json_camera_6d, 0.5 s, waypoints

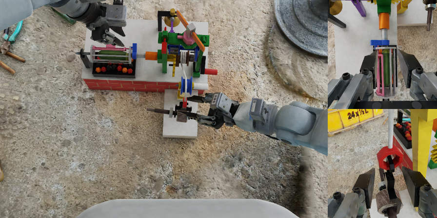R 57 -9 1014, -86 -15 50, 30 -92 24, 38. L -109 -180 957, 40 24 89, -4 97 -24, 27. Camera 1201, 0 -26 -97
{"right": {"position": [0.057, -0.009, 1.014], "rotation": [-0.421, -0.359, -0.833, 0.302, -0.921, 0.244], "gripper": 0.038}, "left": {"position": [-0.109, -0.180, 0.957], "rotation": [0.917, -0.059, -0.394, -0.041, 0.970, -0.241], "gripper": 0.027}}

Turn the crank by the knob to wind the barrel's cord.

{"right": {"position": [0.128, 0.001, 0.964], "rotation": [-0.425, -0.360, -0.831, 0.302, -0.922, 0.245], "gripper": 0.039}, "left": {"position": [-0.109, -0.180, 0.957], "rotation": [0.917, -0.059, -0.394, -0.041, 0.969, -0.242], "gripper": 0.028}}
